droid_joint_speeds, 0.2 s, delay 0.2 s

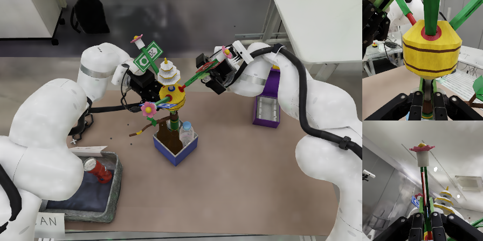R joints 1 40 17 -88 105 45 -128, 490 -73 423, -58 43 69, 79 49 36, 9. L joints -28 37 20 -80 -84 56 124, 475 6 283, -71 -70 0, -70 71 -1, 13. Camera 28 -5 952, 51 -2 -86, -2 -100 0

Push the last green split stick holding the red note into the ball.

[0.05, 0.05, 0.00, -0.01, 0.01, 0.04, 0.00, 1.00, 0.00, 0.00, 0.00, 0.00, 0.00, -0.01, 0.00, 1.00]
